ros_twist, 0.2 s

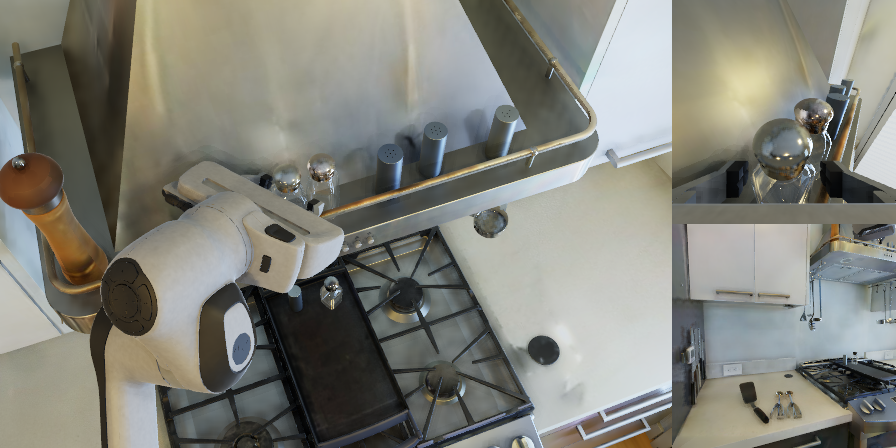R 476 -102 864, 55 -67 -50, -78 -63 -1, 61. Camera -1 -2 1566, 50 -17 -85, -33 -94 -1

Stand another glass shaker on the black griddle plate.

twist: {linear: {x: -0.002, y: 0.000, z: 0.000}, angular: {x: 0.02, y: -0.01, z: 0.00}}
gripper: {position: 0.054}
